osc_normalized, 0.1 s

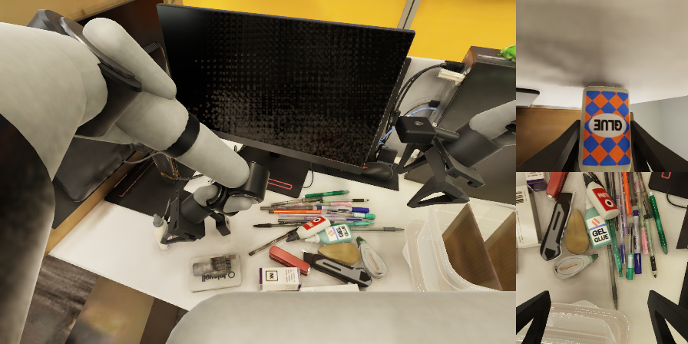R 363 -212 192, 5 43 -90, 99 -12 0, 78. L 359 262 37, -14 73 -67, -98 -19 0, 41. Base. Camera 61 60 538, 69 0 -72, 0 -100 0

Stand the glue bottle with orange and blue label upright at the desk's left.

[0.000, 0.000, 0.000, 0.000, 0.000, 0.000, -0.74, 0.000, 0.000, 0.000, 0.002, 0.001, -0.004, -0.20, 0.000, 0.000, 0.000]
